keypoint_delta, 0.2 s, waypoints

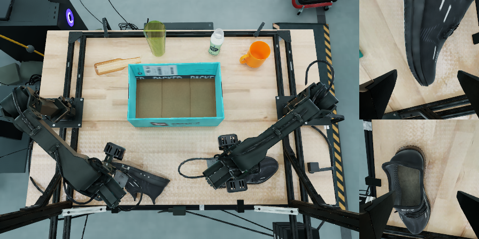R 166 835 30, 4 100 -6, -13 7 99, 80. L -240 847 14, 0 100 7, -38 6 -92, 80. Camera 981, 0 98 22, 100 0 0

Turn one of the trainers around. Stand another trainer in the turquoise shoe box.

R499508486515504513506495512 L500500500500500500500500500
